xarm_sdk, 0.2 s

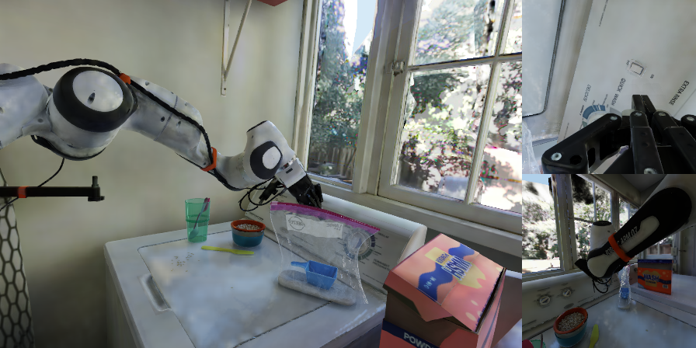R 900 89 152, 61 -24 -76, 78 33 53, 0. Camera 260 -487 414, 56 81 -17, 83 -56 8
arm.set_servo_cartesian([900.5, 88.5, 152.4, 145.2, 22.9, 97.5])
arm.set_gripper_position(0)

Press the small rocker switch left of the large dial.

arm.set_servo_cartesian([900.6, 86.8, 153.4, 145.4, 22.8, 97.6])
